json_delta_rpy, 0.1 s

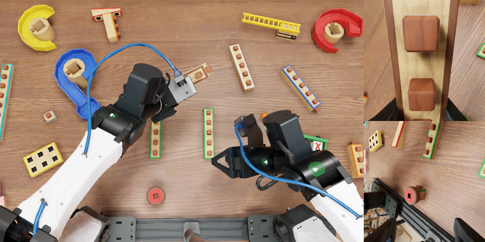R 160 -69 189, 12 70 -71, 24 -71 -66, 51. L 340 59 200, 61 -38 -69, -77 -47 -42, 32. Camera 26 42 910, 31 -2 -95, -1 -100 2

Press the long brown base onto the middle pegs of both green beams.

{"right": {"position": {"x": 2.5, "y": 1.4, "z": -4.9}, "rotation": {"roll": -1.2, "pitch": -2.7, "yaw": 2.3}}, "left": {"position": {"x": -4.6, "y": -1.5, "z": -8.0}, "rotation": {"roll": 2.9, "pitch": 2.4, "yaw": -1.0}, "grip": 0.00}}
